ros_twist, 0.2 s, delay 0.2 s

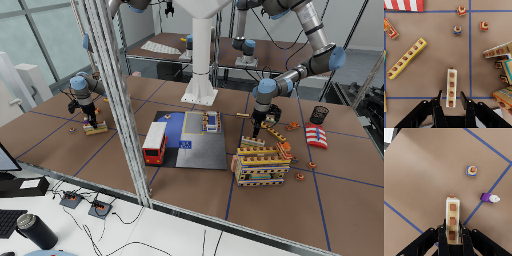R 659 -525 58, 0 1 -100, -81 -58 0, 32. L 511 461 109, 0 1 -100, 100 -5 0, 54. Camera 1442 365 842, -75 -23 -62, -29 96 0

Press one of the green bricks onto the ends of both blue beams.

right_twist: {linear: {x: -0.045, y: 0.155, z: 0.078}, angular: {x: 0.00, y: 0.00, z: 0.59}}
right_gripper: {position: 0.000}
left_twist: {linear: {x: 0.000, y: 0.000, z: 0.000}, angular: {x: 0.00, y: 0.00, z: 0.00}}
left_gripper: {position: 0.054}
